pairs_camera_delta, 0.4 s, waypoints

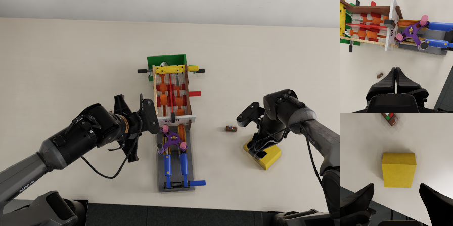R 291 97 790, 17 54 82, 76 -61 24, 87. L -90 43 697, 17 8 98, 23 96 -12, 0. Camera 840, -1 -38 -93

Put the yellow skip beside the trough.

R: position x=+4 y=+1 z=+5 rotation rx=-0.2 ry=+0.4 rz=-0.1 grip=+1 | L: position x=+2 y=+4 z=-4 rotation rx=-8.5 ry=+0.6 rz=-19.1
